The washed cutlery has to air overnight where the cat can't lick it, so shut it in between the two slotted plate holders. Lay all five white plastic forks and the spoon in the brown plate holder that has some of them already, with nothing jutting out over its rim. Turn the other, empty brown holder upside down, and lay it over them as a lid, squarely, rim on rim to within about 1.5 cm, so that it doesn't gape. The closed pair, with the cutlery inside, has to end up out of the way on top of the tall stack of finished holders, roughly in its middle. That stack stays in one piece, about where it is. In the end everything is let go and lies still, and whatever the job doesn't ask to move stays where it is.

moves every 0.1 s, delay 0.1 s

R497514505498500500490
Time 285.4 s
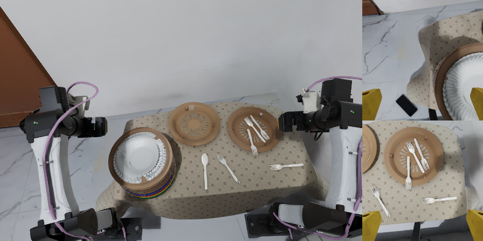C556 R600662355500588547600498502094 L420661352496587550600501505094

R493528509496500500490
R491537513495500500494
R489536517496501500488
R491534520498502500488
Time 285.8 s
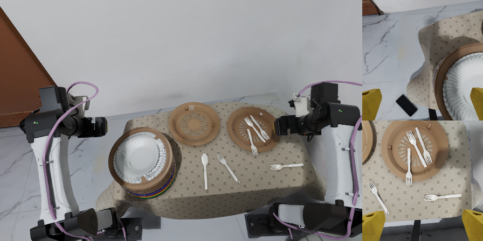C556 R598672356500592540600499504082 L420661352496587550600501505094

R492535522498502500494
R492537522497502500489
R491537522498502500489
R490536522498502501494
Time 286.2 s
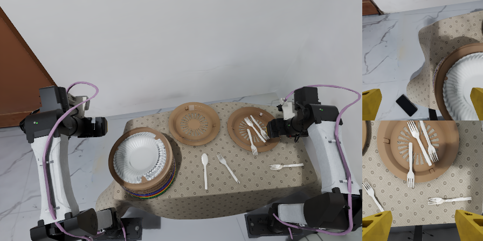C556 R595685360499594533600499504066 L420661352496587550600501505094

R490537521498502501488
R490537522497502501489
R490537521497502500494
R489538521497502500489
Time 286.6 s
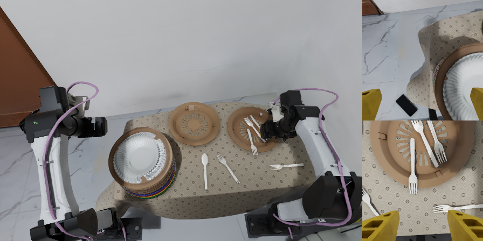C556 R591698365499596527600500504053 L420661352496587550600501505094

R489539519497502500489
R490536518497502500493
R493526514
R494521513499501500489
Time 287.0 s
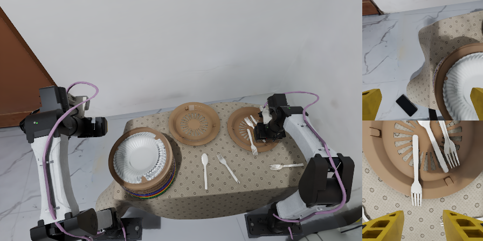C556 R588710369499598521600500504042 L420661352496587550600501505094

R494518511499501500489
R494519510498501500494
R494518507
R495515506498501500500
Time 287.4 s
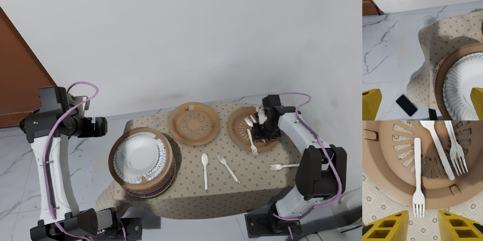C556 R586716372499598520600500504032 L420661352496587550600501505094

R496512504
R496512504
R496511503498501500500
R495511503
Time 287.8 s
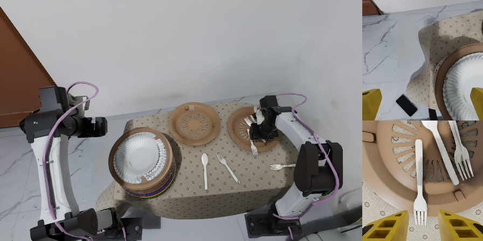C556 R586719373499598519600500504032 L420661352496587550600501505094

R496512502
R496508501
R498505501
R498504499
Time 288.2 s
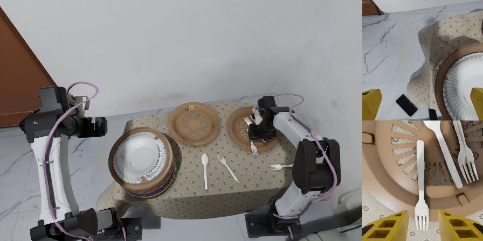C556 R585721374499598518600500503032 L420661352496587550600501505094

R498504499
R498504498
R498504498
R498504498
R499503499
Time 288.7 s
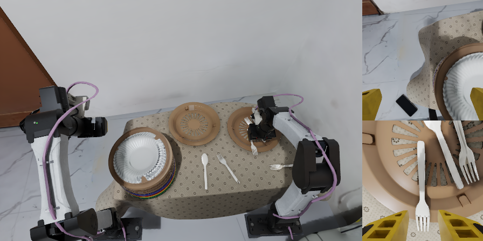C556 R585722374499598518600500503032 L420661352496587550600501505094

R500502499
hold
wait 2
R500509501
R500517503
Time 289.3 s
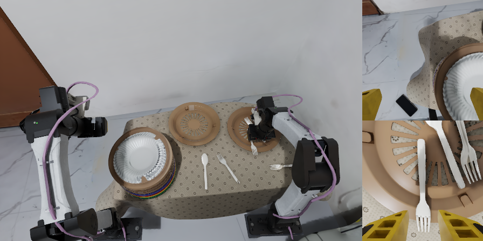C556 R584722374500598517600500503032 L420661352496587550600501505094

R500517503
R500517505
R500513507
R500512507
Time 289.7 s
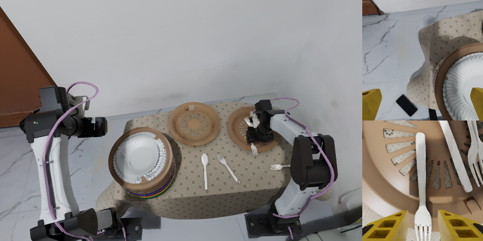C556 R584728374500599516600500503032 L420661352496587550600501505094

R500511506
R500509505
R500508505
R500507504
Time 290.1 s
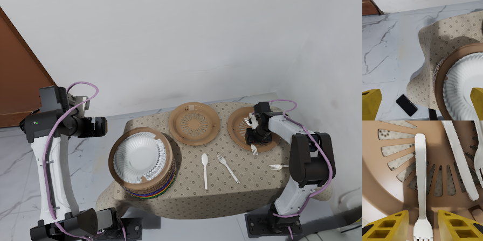C556 R584732375500599516600500503032 L420661352496587550600501505094

R500508504
R500508504
R500506503
R500503502
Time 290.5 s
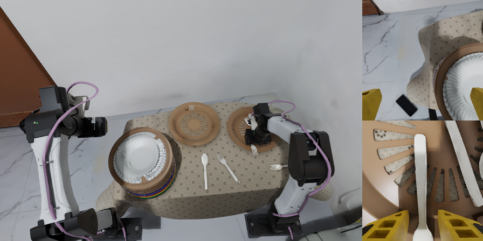C556 R584735375500599517600500503032 L420661352496587550600501505094

hold
R500500502
hold
hold
